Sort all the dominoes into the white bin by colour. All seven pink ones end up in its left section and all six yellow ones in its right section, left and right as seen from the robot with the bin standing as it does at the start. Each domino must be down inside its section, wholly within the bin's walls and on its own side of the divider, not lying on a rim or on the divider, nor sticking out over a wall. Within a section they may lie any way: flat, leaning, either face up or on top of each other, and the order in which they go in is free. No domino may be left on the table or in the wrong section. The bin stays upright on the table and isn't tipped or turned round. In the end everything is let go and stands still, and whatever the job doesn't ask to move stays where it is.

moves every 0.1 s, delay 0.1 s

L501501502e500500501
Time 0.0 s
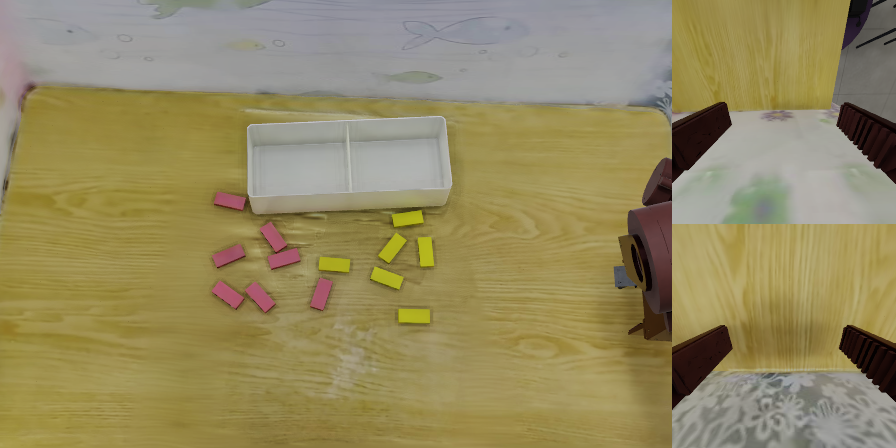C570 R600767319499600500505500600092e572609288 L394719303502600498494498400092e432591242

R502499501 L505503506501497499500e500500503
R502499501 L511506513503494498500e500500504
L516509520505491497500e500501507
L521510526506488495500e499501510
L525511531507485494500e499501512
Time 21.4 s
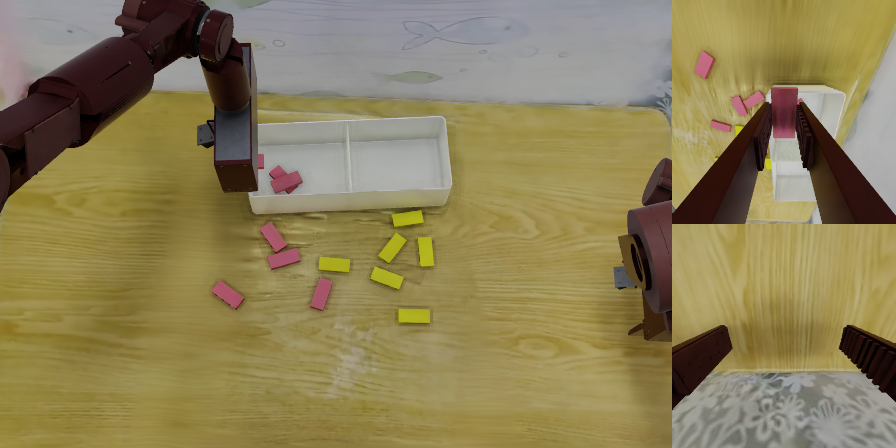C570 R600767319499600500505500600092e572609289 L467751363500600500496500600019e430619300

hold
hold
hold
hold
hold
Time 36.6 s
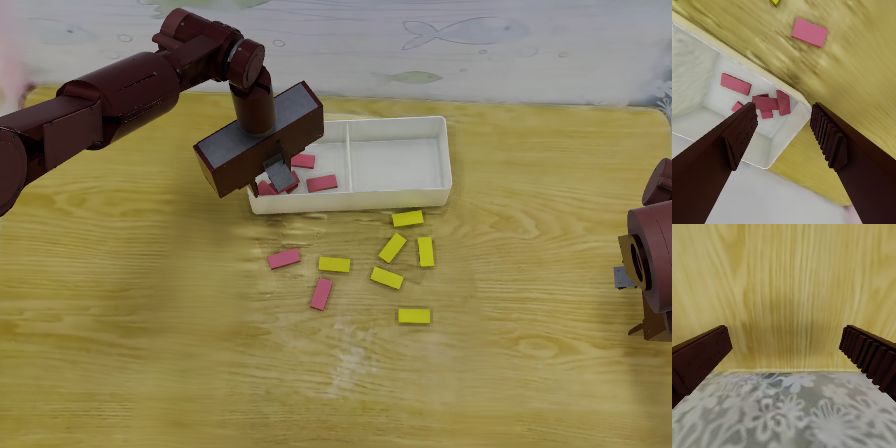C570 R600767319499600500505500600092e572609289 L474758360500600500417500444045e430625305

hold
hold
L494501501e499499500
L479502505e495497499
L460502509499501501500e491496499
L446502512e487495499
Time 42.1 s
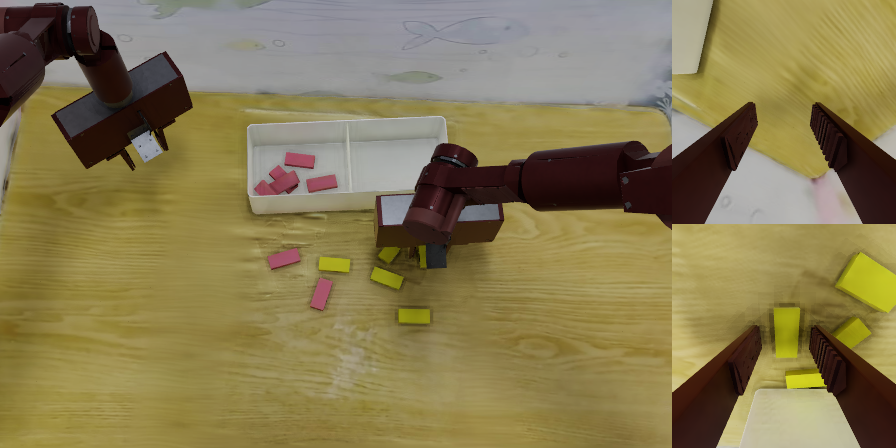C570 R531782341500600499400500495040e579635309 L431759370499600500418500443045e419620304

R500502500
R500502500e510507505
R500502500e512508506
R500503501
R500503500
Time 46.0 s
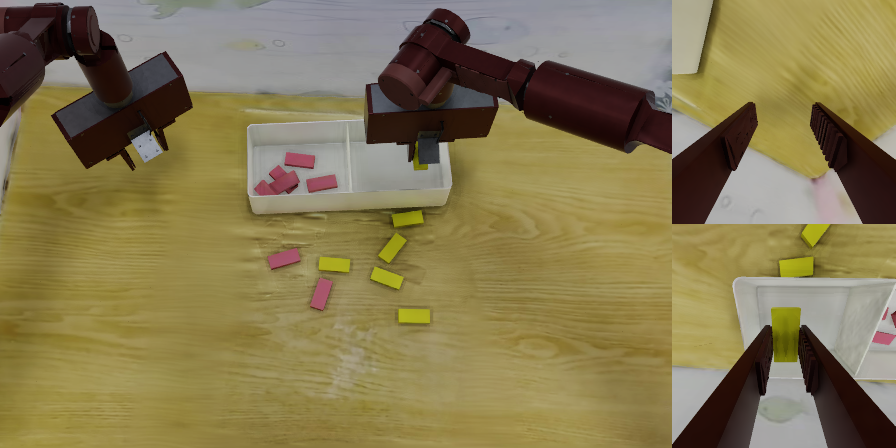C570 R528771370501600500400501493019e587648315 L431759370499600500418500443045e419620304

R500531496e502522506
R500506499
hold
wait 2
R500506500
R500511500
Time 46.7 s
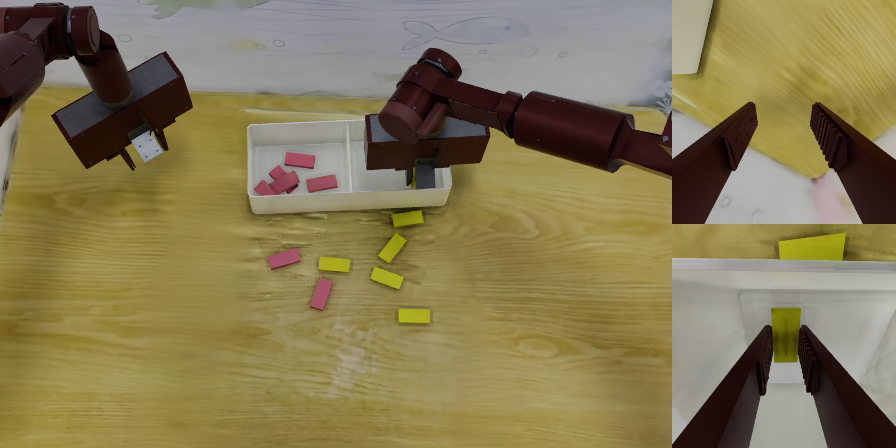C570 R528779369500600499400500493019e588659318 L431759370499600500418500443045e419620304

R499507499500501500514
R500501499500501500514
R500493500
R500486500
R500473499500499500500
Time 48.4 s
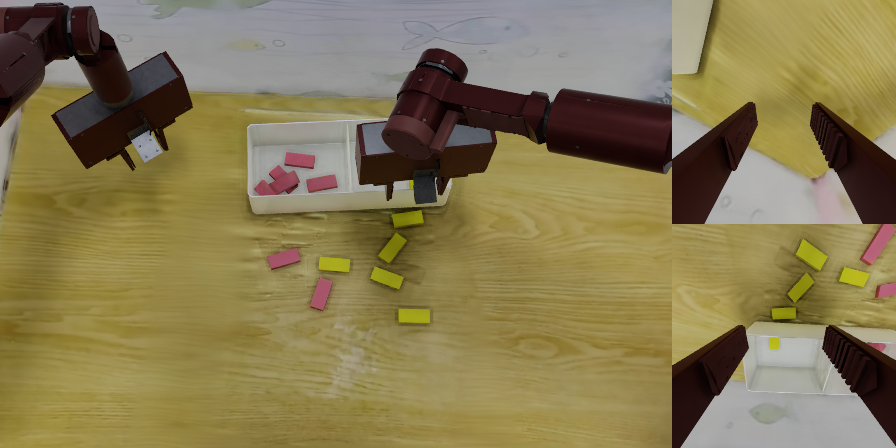C570 R525758355499600500401499489063e593641311 L431759370499600500418500443045e419620304

R499580492500495500500e482538516
R500540493499497499500e491520508
R500508497
hold
hold
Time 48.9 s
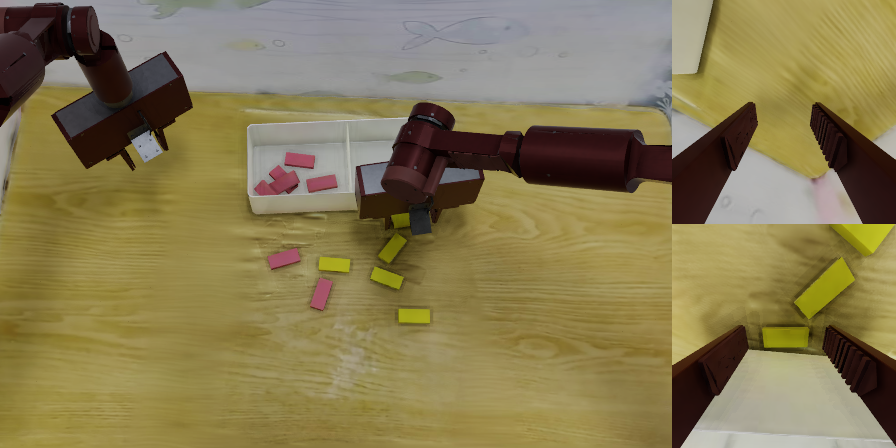C570 R525779352500600499401500485063e589650315 L431759370499600500418500443045e419620304

hold
R500505502
R500511504
R500511502
R500508500
R500505500
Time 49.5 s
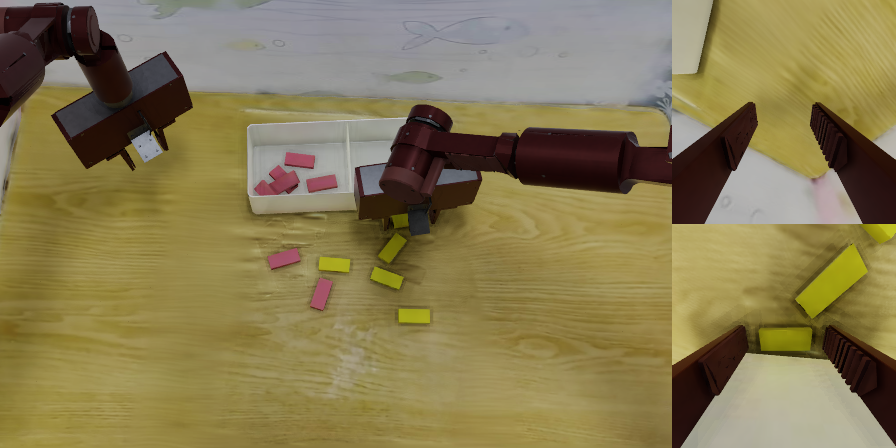C570 R525782353500600499401500485063e588652316 L431759370499600500418500443045e419620304

R500504499
R500502500500500500474
R500501500500500500474
R500500500500500500491e505504501
R500500500500500500494e506504501
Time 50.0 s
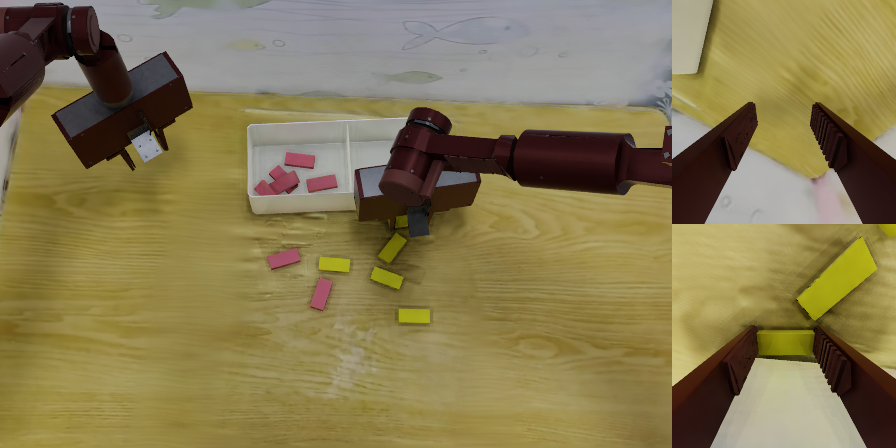C570 R524783353500600499401500484044e588653316 L431759370499600500418500443045e419620304

R500493499500500501494
R500486498500500500494
R500476497500500500504
R500468496
R499462498
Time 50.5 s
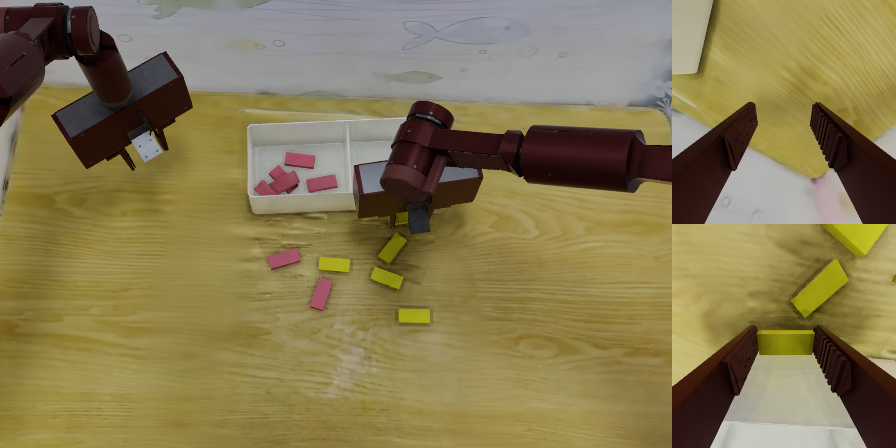C570 R525774352500600499401500484044e590649315 L431759370499600500418500443045e419620304

R499458501
R499464515
R498471526
R498485516
R500497503
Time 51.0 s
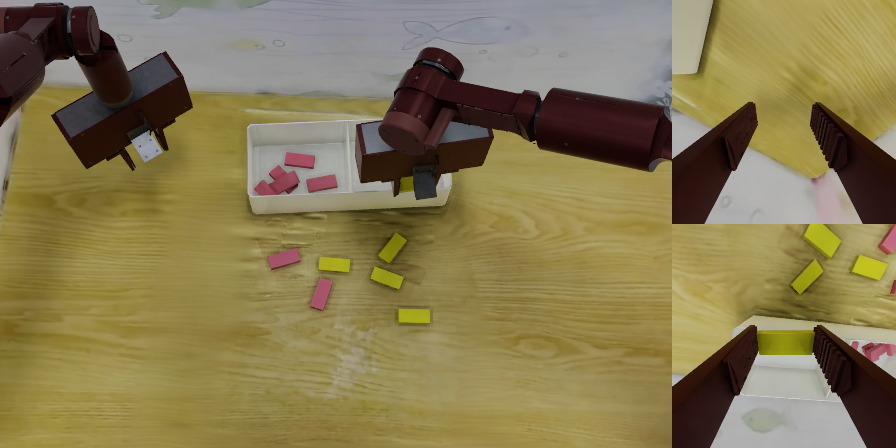C570 R525757359500600500401500485044e592642312 L431759370499600500418500443045e419620304

hold
hold
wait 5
R499504506e496504502
R497516518e488516507
R495529531e480529511
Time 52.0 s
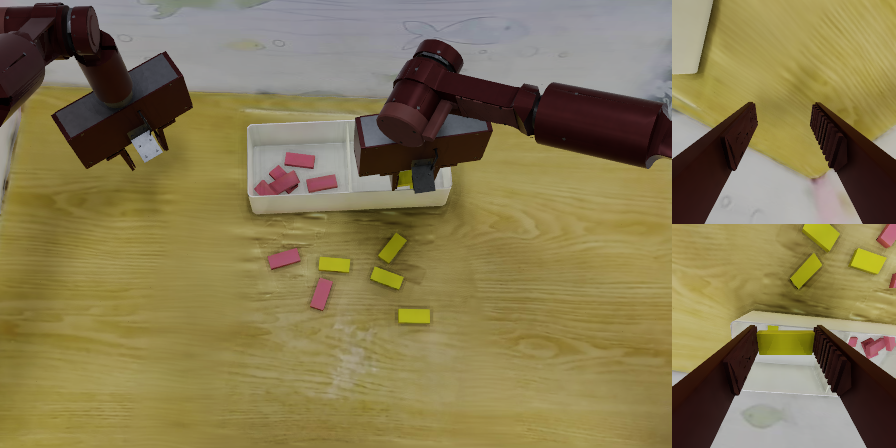C570 R524760362499600499401499485044e589646314 L431759370499600500418500443045e419620304

R495538537e474538512
R495540535e473540510
R496535527e477535507
R498523516e485523503
R499509505e494508501
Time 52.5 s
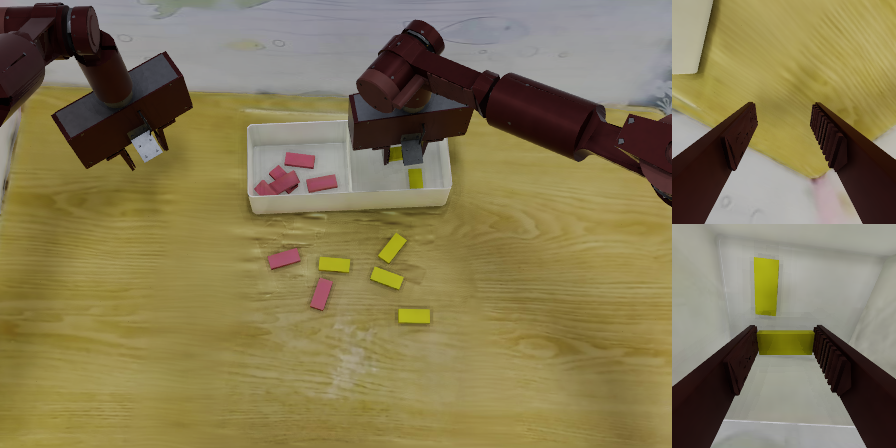C570 R523778378499600500401499485044e579661318 L431759370499600500418500443045e419620304

R499502500
hold
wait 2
R500506500
R500511500
R500507499500500500514
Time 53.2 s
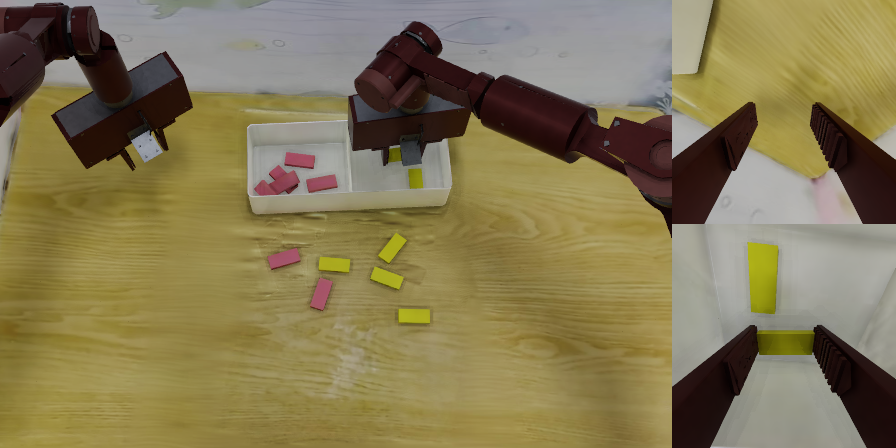C570 R522780378500600499401499485044e578663318 L431759370499600500418500443045e419620304

R500502500500500500514
R500493500
R500486500e508497500
R501474493500502500500e515485499
R502466483500504500500
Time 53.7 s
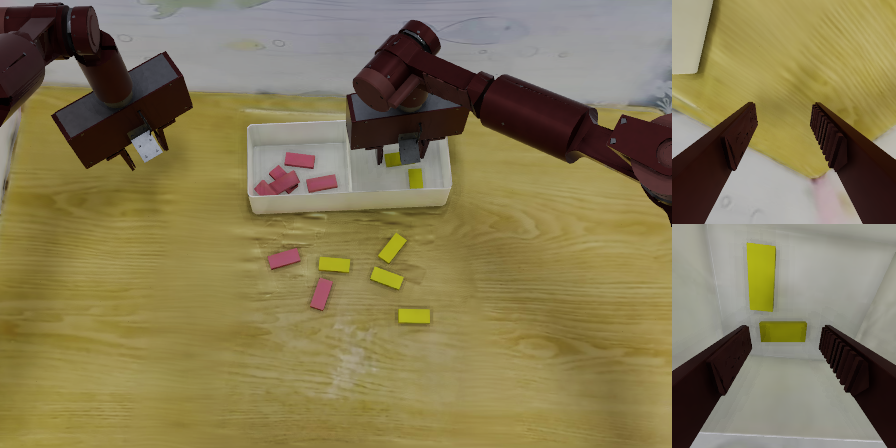C570 R522775377500600499401500485057e581660317 L431759370499600500418500443045e419620304

R503465471501504500500
R504467459501504500500
R505469456500504500506
R505471458500504500506
R503483478
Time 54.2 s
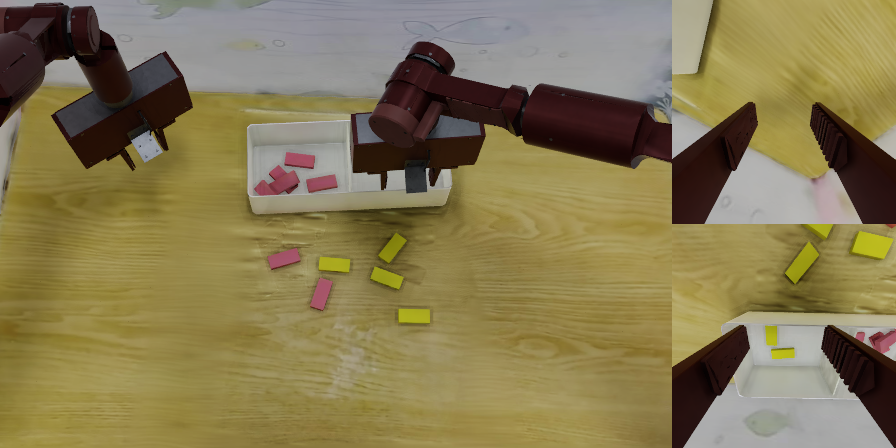C570 R523758356500600499400500494063e589643313 L431759370499600500418500443045e419620304

R501495495
R500499500
hold
R498505494e497498499
R492518476502501500500e489492496
R492533453503502500500e481484492
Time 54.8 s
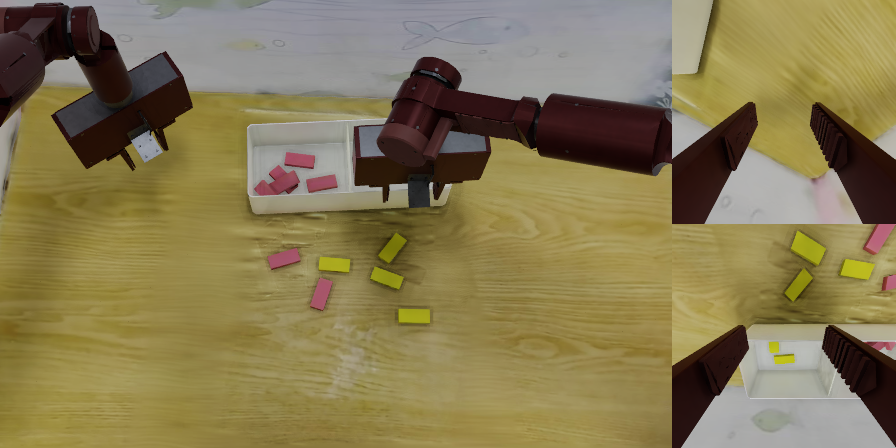C570 R522760350500600501400500496063e589636309 L431759370499600500418500443045e419620304

R500541435502502500500e475480488
R510540427499503500500e474480487
R518532434497504499500e477484488
R517519457498503499500e485490492
R507507484e495496496
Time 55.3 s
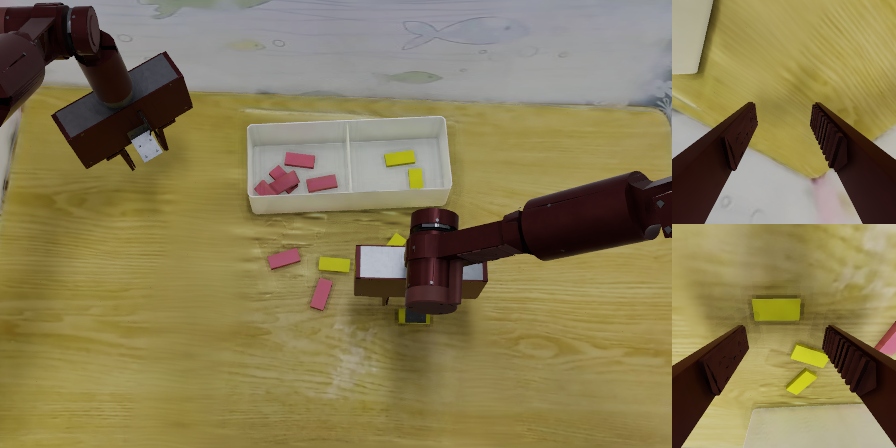C570 R525778317500600500400500502063e579629305 L431759370499600500418500443045e419620304

R501501497
hold
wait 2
R499505499
R499509498
R501509498e506513509
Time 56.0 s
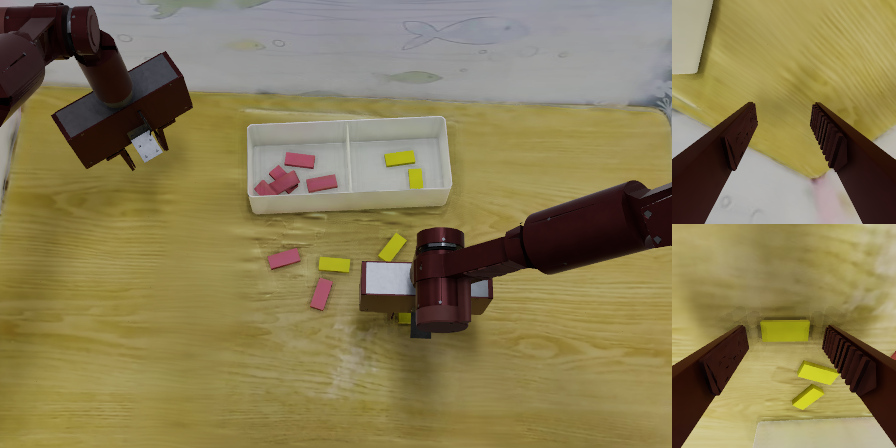C570 R526780317500600500400500503063e578629305 L431759370499600500418500443045e419620304

R500508499e511515511
R500506499
R500504499
R500502500500500500475
R500501500500500500475e511509506
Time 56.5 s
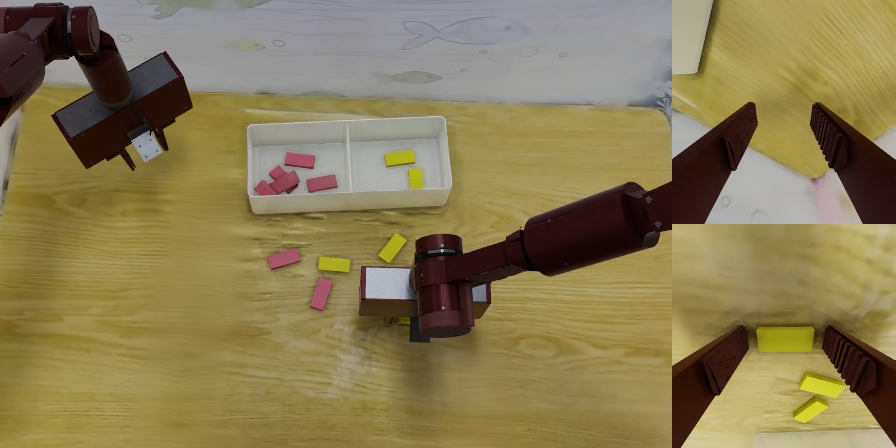C570 R526783316500600500400500503047e580633308 L431759370499600500418500443045e419620304

R500500500500500500491e514511507
R500500500499500500494
R500493500499500500494
R501486500500500500494
R497480513500500500504
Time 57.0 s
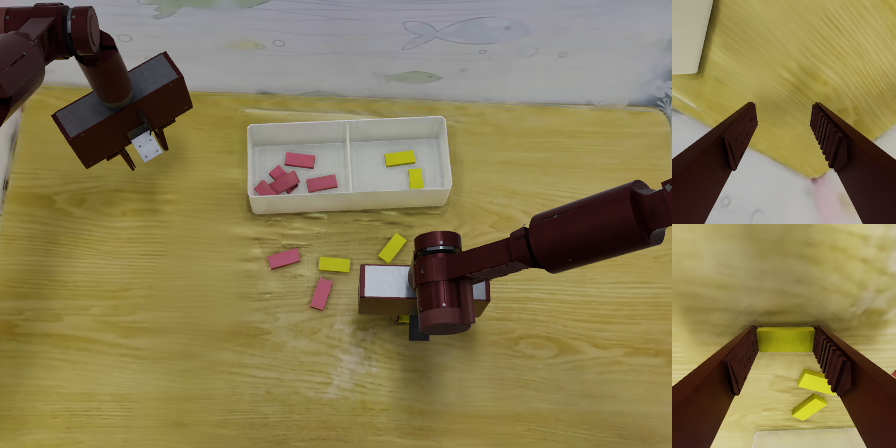C570 R526780317500600500400500503044e584635309 L431759370499600500418500443045e419620304

R494476524e519502502
R492474532e518505503
R491474538
R490474540
R491474538
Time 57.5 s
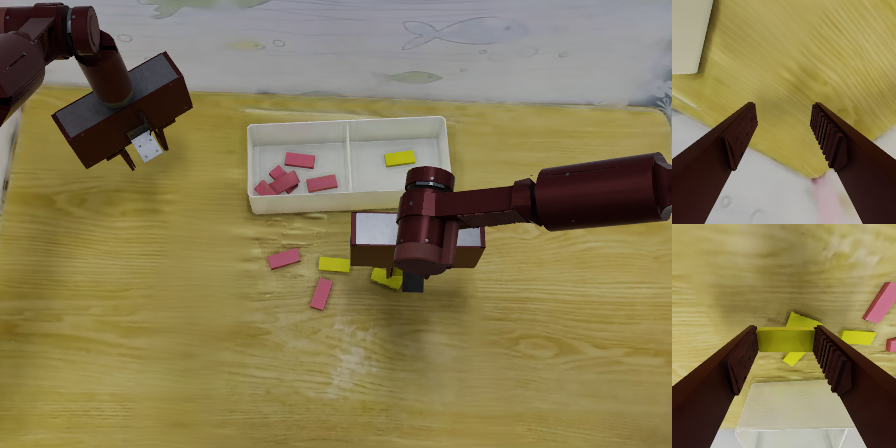C570 R522767334500600500400500502044e589635309 L431759370499600500418500443045e419620304

R491475538
R491475539
R492475540
R491475539
R492476538
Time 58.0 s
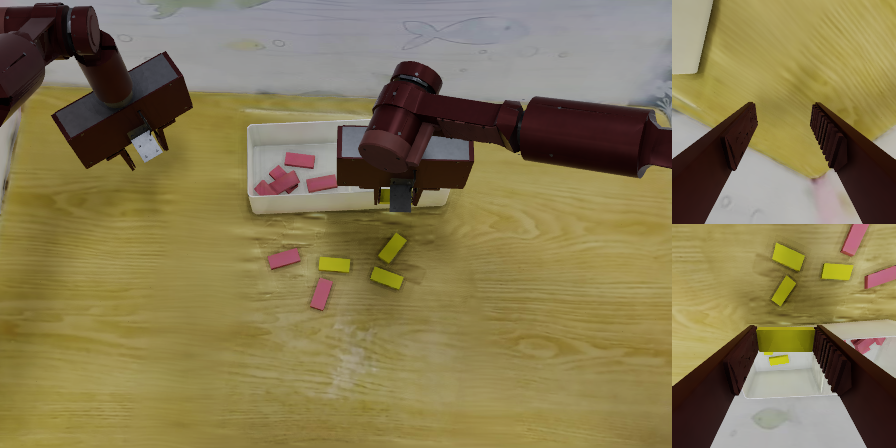C570 R517753356500600500400500503044e587638310 L431759370499600500418500443045e419620304

R492477536
R497487520
R501498503
R502501500
R502501500
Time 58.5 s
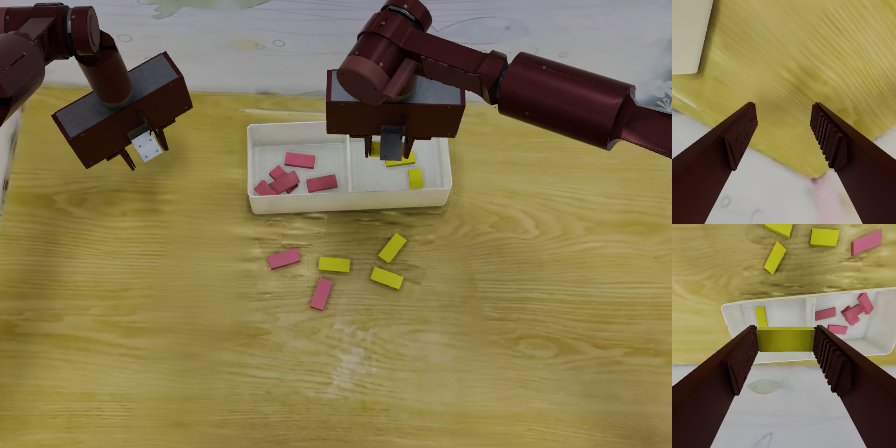C570 R515747365499600500400499503044e582641311 L431759370499600500418500443045e419620304

R502501500
hold
hold
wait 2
R500533505e494515506
R500594509e481546516
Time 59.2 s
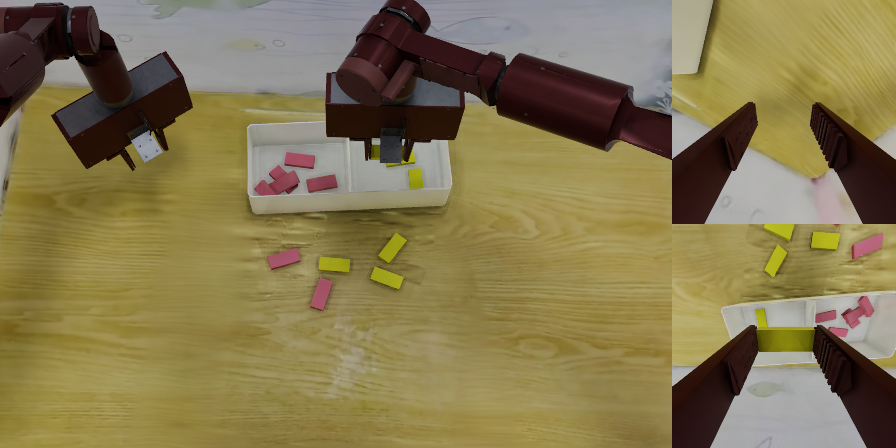C570 R515752366499600500400499503044e581644313 L431759370499600500418500443045e419620304

R501603505e479553516
R500553498e489528507
R500511499
hold
hold
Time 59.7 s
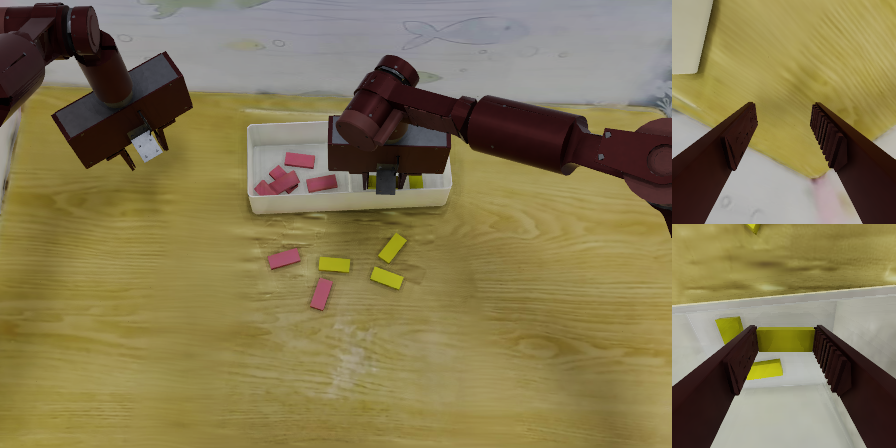C570 R515778367500600499400500503044e576657317 L431759370499600500418500443045e419620304

hold
R500506500
R500511500
R500507499500500500514
R500501500500500500514
R500493501e509503502
R501486501e512500501
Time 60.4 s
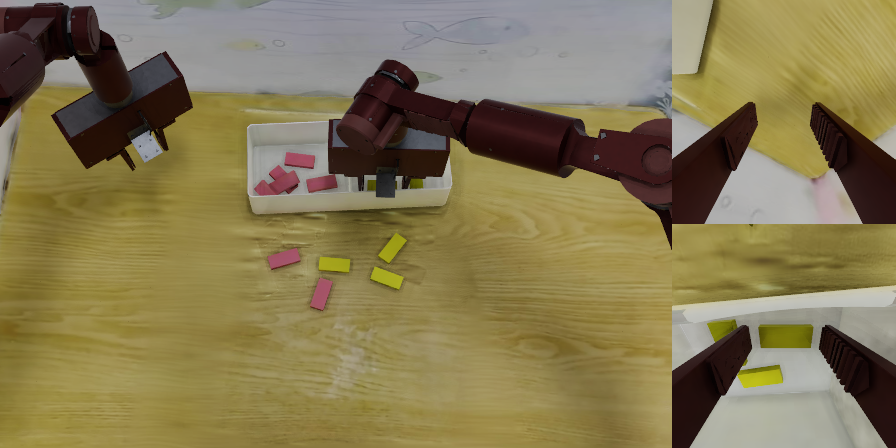C570 R515780367500600499400500502057e577657317 L431759370499600500418500443045e419620304

R504473502500507501481
R508461504500513500481
R507451502501514500493
R507446500501514500500
R499454485500513500500e511470489
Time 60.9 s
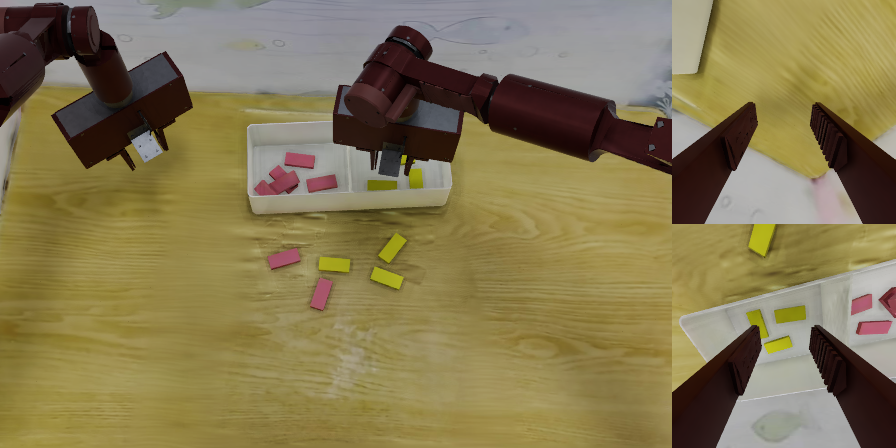C570 R518759368500600500403500523040e582648314 L431759370499600500418500443045e419620304

R492464470500514500500e509471488
R495480481500507500500
R499494497
hold
hold
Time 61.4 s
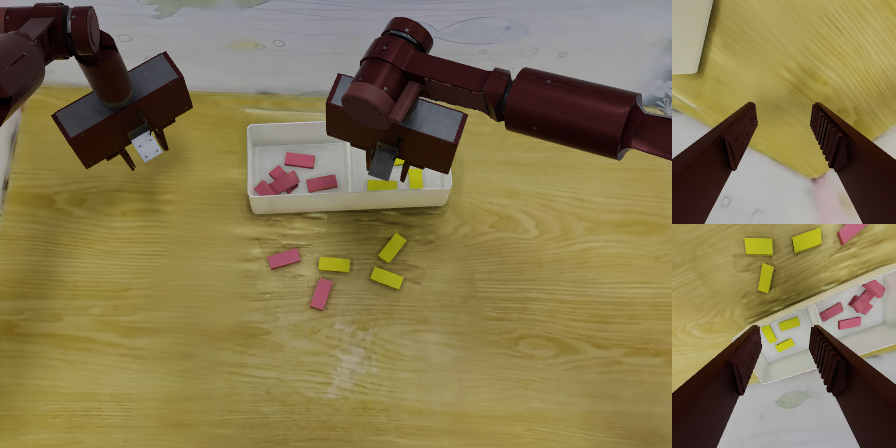C570 R515749360499600499406500534040e583639311 L431759370499600500418500443045e419620304

hold
R499507497500502500500e498499500
R497525488501506500500e492499499
R498544477501511500500e486499499
R502555469500513500500e482499498
R508554468499514500500e481500498
R512545472499513499500e483500498
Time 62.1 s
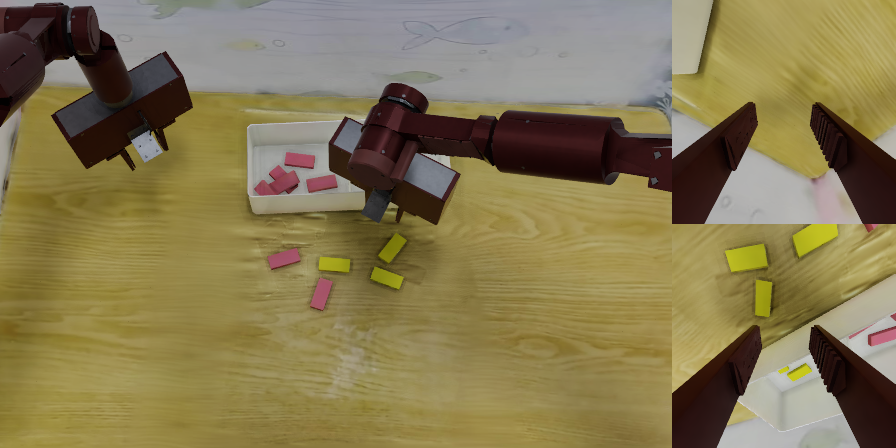C570 R516771348499600500416499554040e579638310 L431759370499600500418500443045e419620304

R509527482500508499500e489500498
R504510493e496499499
R501502499
hold
hold
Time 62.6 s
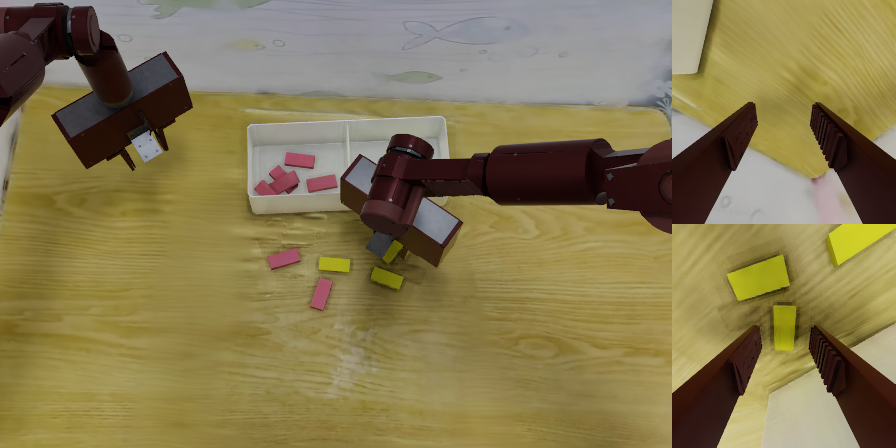C570 R519778343500600500420500559040e575639310 L431759370499600500418500443045e419620304

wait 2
R500505499500501500500
R501510498500502500500
R501510498e508512507
R500508499e511514508
R500506500
R500504500
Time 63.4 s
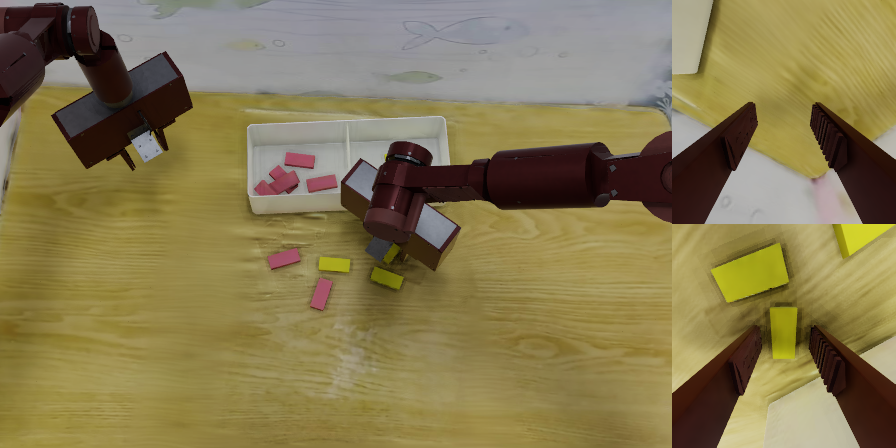C570 R519783343500600500420500561040e577643312 L431759370499600500418500443045e419620304

R500502500500500500473
R500501500500500500473e510508505
R500500500500500500491e513510506
R500500500500500500494
R500493500500501500494
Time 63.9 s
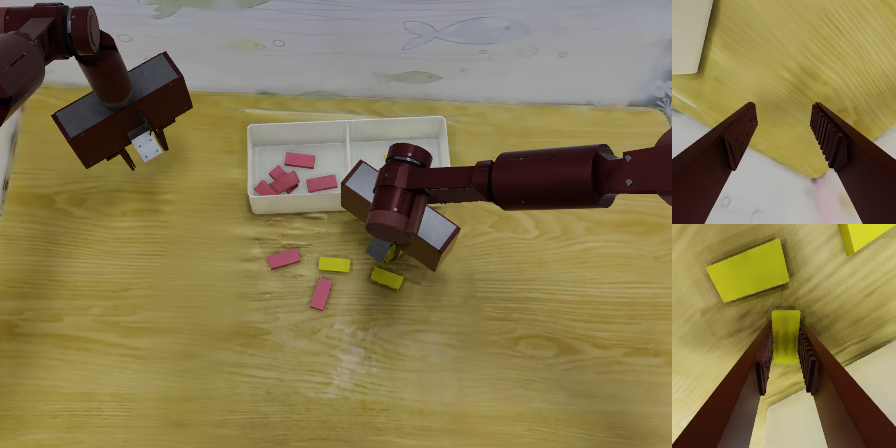C570 R519783343500600500420500561019e580645313 L431759370499600500418500443045e419620304

R500486500500500500494
R501473503500500500504e516491498
R501462504e520487496
R505460518
R508462531
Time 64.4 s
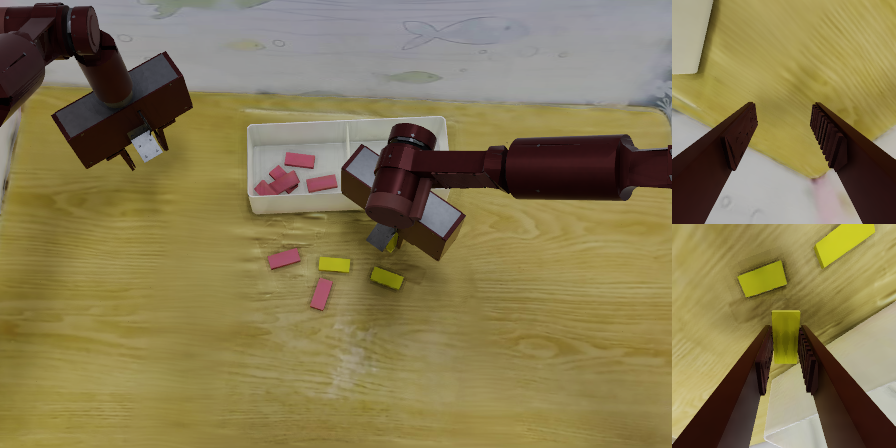C570 R519769345500600499420501560019e585641312 L431759370499600500418500443045e419620304

R510466537
R512470540
R512473540
R511474540
R506486522
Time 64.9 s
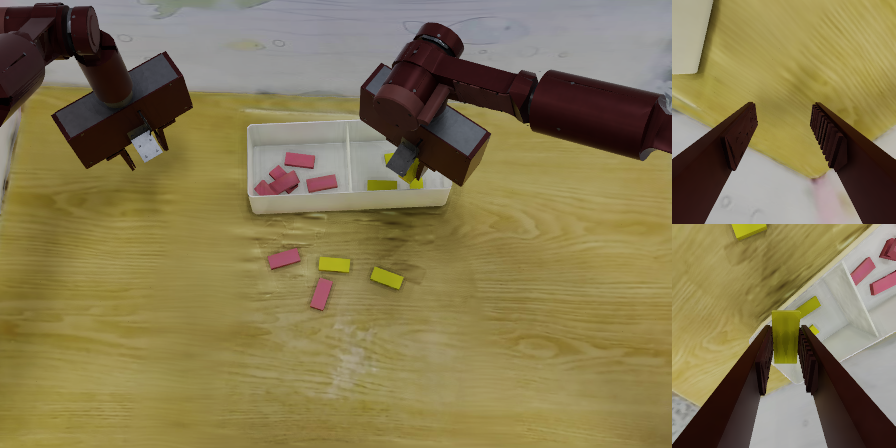C570 R526752367500600500420500560019e589640311 L431759370499600500418500443045e419620304

R502497505
hold
hold
hold
hold
hold
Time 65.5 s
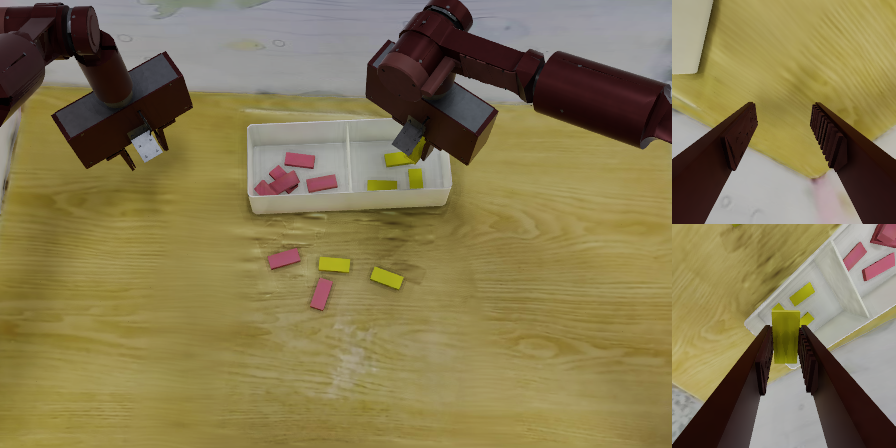C570 R526751368500600500421500561019e589644313 L431759370499600500418500443045e419620304

hold
R501526505e500518508
R502574509e498551519
R503584505e497557519
R502545498e498530509
R500509499
hold
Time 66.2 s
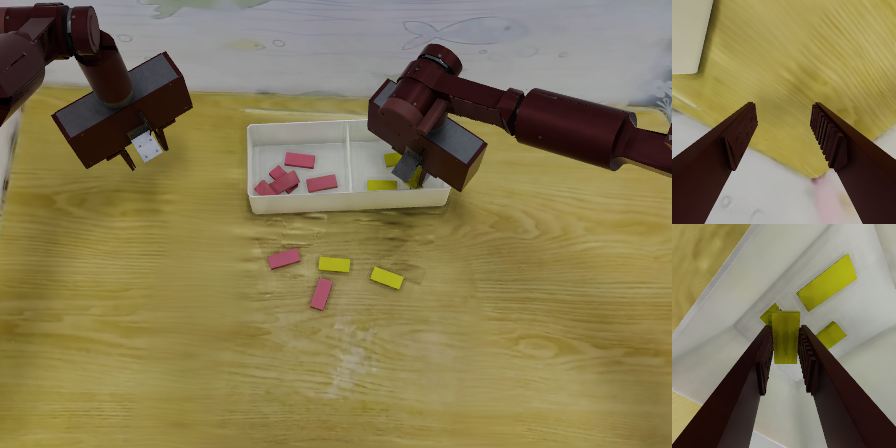C570 R528777370500600499421501561019e588658318 L431759370499600500418500443045e419620304

hold
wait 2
R500506500
R500511500
R500507499500500500514
R500502499500500500514
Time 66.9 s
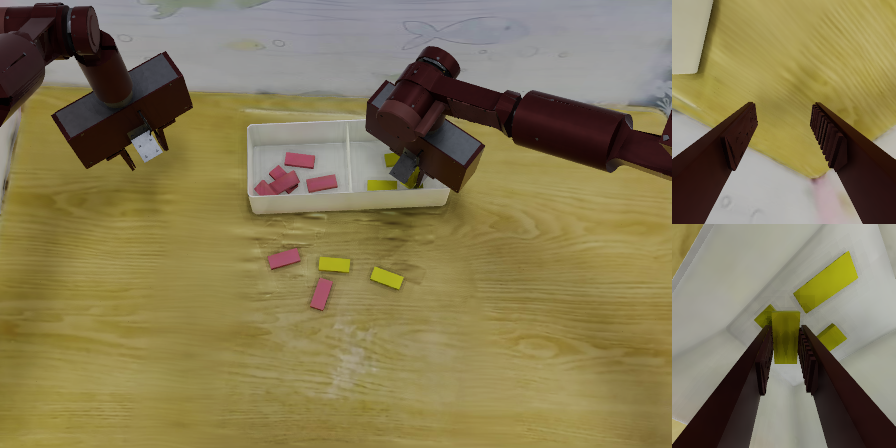C570 R527779370500600499421500561028e588659318 L431759370499600500418500443045e419620304

R500493500
R500486501
R500476501500497500500
R500469500500494500500
R499464498500493500500
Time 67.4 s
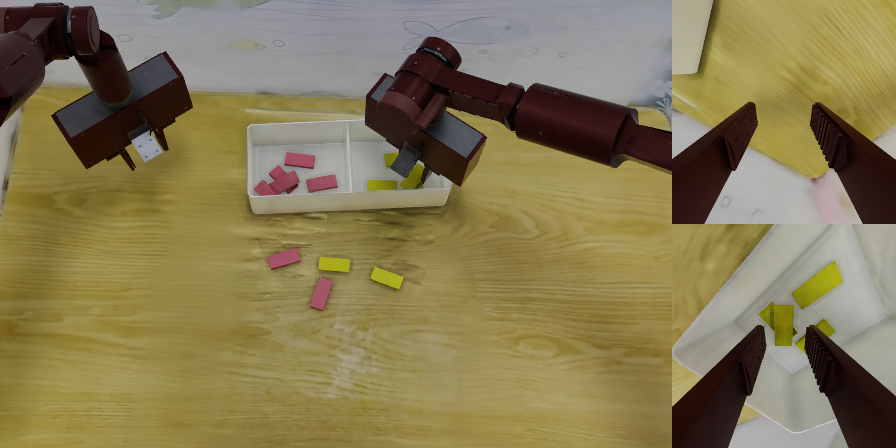C570 R527770370500600500418500557032e589654316 L431759370499600500418500443045e419620304

R499461495500493500500
R496467485500494501531
R494474476500494500531
R496486485500496500509
R499496497
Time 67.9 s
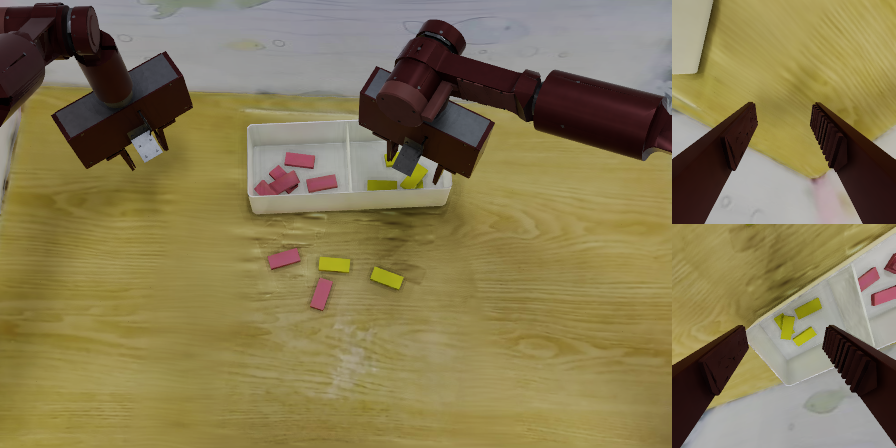C570 R524755362500600499412500547063e592644313 L431759370499600500418500443045e419620304

hold
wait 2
R496507493501499500500e497499500
R486525473502496499500e490498499
R481543449502493499500e482498499
R483551433500491500500e478497498
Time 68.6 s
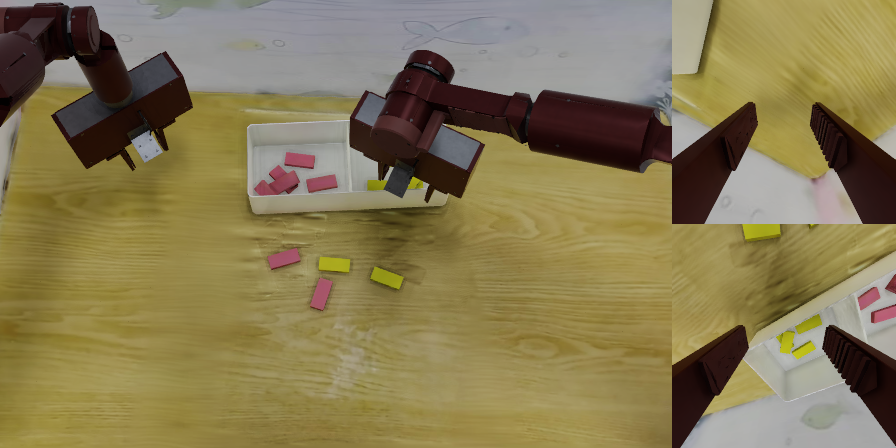C570 R519765351500600501410499543063e589643313 L431759370499600500418500443045e419620304

R489546433498491500500e479498498
R496529452498494500500e486499499
R500511480e495499499
R500502497
hold
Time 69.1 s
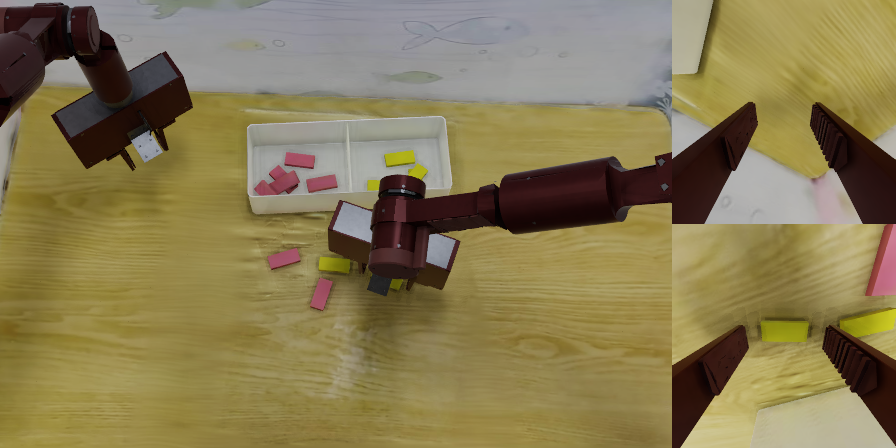C570 R516778331500600499406500535063e582643312 L431759370499600500418500443045e419620304

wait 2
R501505499
R501510498500502500500
R500510498
R499508499
R500505500e507512505
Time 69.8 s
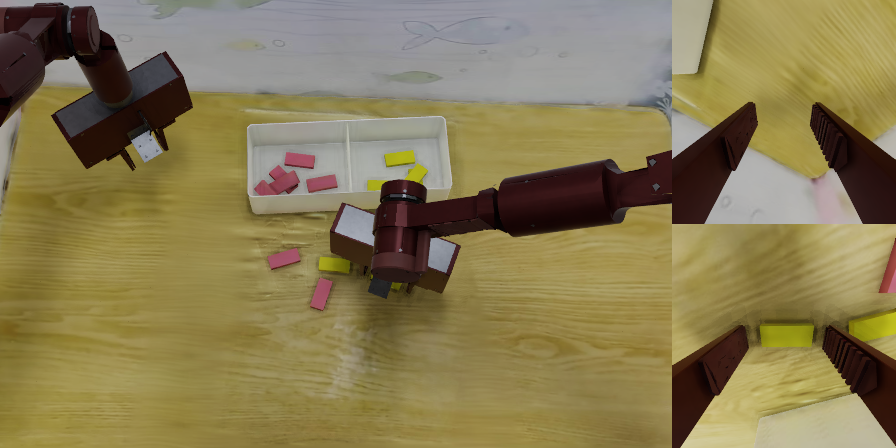C570 R516782331500600499407500537063e582645313 L431759370499600500418500443045e419620304

R500504500e509512506
R499503499500500500474
R500501500500500500474
R500500500500500500491
R500499500500500500494
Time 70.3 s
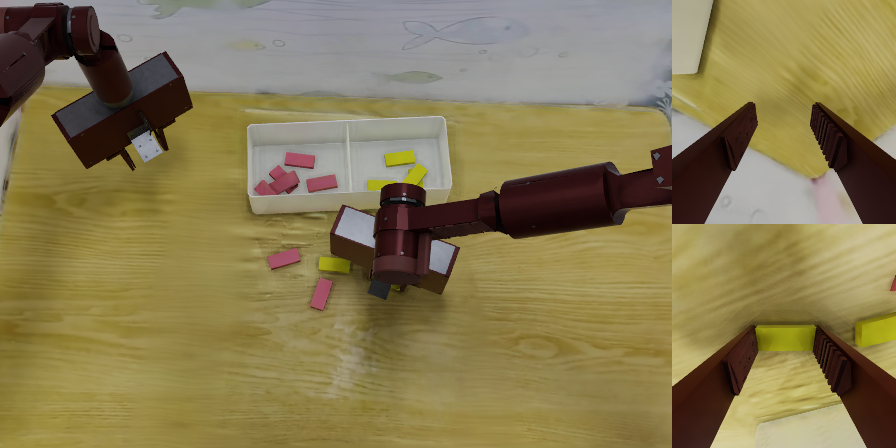C570 R517783331500600500407500537044e584647314 L431759370499600500418500443045e419620304

R500492500500500500494e509503501
R500486500500500500494e512500500
R500477510500500501504
R500470520
R500469532
